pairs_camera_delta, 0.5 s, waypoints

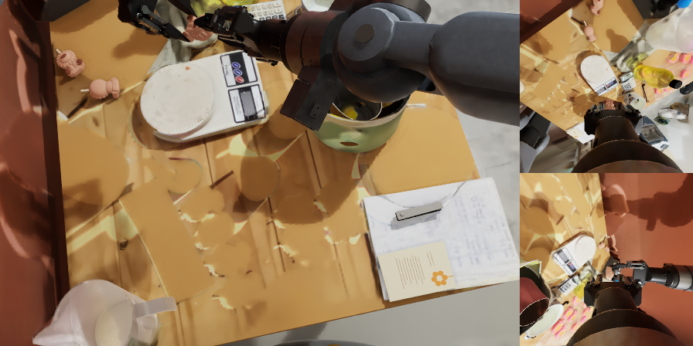R -67 -199 730, -65 -28 71, -66 -27 -71, 43. L -105 -213 761, 49 23 84, 29 -95 10, 36. Camera 856, -13 -33 -94

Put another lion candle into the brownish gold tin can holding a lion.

R: position x=-8 y=-5 z=+6 rotation rx=+0.6 ry=-0.1 rz=+0.0 grip=-23 | L: position x=-1 y=+0 z=+1 rotation rx=-0.1 ry=+0.0 rz=-0.2 grip=-8
